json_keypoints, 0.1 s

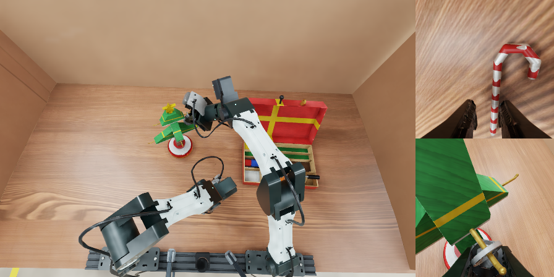R 462 64 214, 16 80 -58, 98 -20 0, 23. L 222 31 20, 27 25 -93, -70 -61 -37, 15. Camera 54 -19 862, 45 2 -89, 3 -100 -1
{"right": {"points": [442.7, -32.5, 282.7, 441.0, 67.8, 213.4, 483.4, 59.3, 213.6]}, "left": {"points": [189.6, 1.7, 131.7, 209.9, 20.7, 13.6, 234.6, 42.2, 26.6]}}

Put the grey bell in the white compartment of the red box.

{"right": {"points": [441.3, -36.2, 289.4, 443.8, 63.4, 220.3, 478.3, 56.6, 220.6]}, "left": {"points": [187.1, 1.0, 154.1, 208.4, 17.6, 35.9, 233.1, 39.0, 48.6]}}
